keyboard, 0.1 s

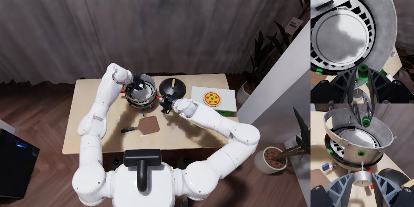R 34 1048 630, -56 60 58, 54 -26 80, 32. L -81 1003 702, 49 84 24, 49 -49 72, 18. Camera 1224, -1 87 50, 100 1 0

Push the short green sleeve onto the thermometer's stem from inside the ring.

R> a2 r1 w1 x32 L> x18
